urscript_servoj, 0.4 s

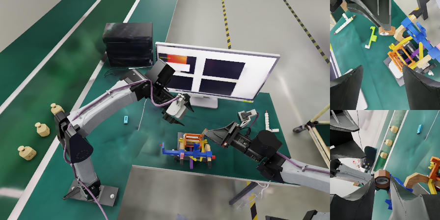R joints 52 88 44 44 -9 65, 241 -17 255, 49 87 0, 36 -21 -91, 22. L joints -38 101 107 -59 52 78, 264 69 306, -20 -84 -50, -77 45 -45, 59. Camera -141 80 869, 60 11 -79, 18 -98 0
servoj([0.9091, 1.5301, 0.7642, 0.7688, -0.1485, 1.1407]) # right
rq_move(191) # right
servoj([-0.6642, 1.7602, 1.8615, -1.0384, 0.9019, 1.3691]) # left
rq_move(81) # left

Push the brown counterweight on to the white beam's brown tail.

servoj([0.9092, 1.5275, 0.7581, 0.7706, -0.1485, 1.1454]) # right
rq_move(255) # right
servoj([-0.7250, 1.7631, 1.7711, -0.8776, 0.9196, 1.2376]) # left
rq_move(82) # left
